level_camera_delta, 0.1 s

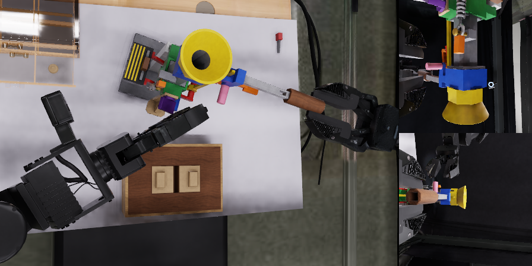R 381 541 71, -97 -3 26, 26 -6 96, 24. L 175 568 55, 87 -2 49, 0 -100 -4, 28. Camera 876, 30 95 4, 95 -30 0

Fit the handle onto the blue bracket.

R494499501500500500476 L500500500500500500499
